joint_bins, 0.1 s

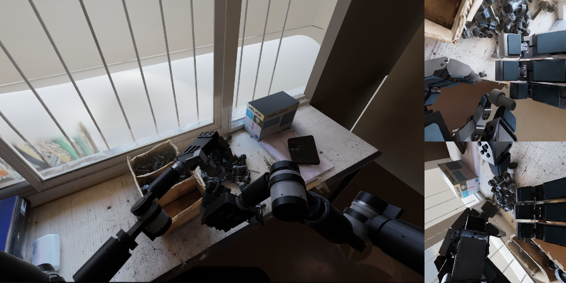R joints 137 -80 -136 -102 -131 -103 86, 425 -77 158, 98 -16 -9, -11 -91 39, 40, tips -113 -64 132, -108 -111 133, -81 -126 129, -61 -148 125. L joints -88 -88 -74 91 -127 -6 -83, 463 -58 220, -33 -60 -73, 94 -17 -30, 0, tips -116 73 124, -96 95 117, -54 88 105, -34 107 96. Torso joints 11. Base. Camera 40 1 779, 71 0 -71, 0 -100 0

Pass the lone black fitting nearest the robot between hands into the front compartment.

125 130 127 127 127 130 128 88 128 128 128 128 128 128 128 128 128 128 128 128 125 136 131 129 128 127 126 0 128 128 128 128 128 128 128 128 128 128 128 128 128 128 128 128
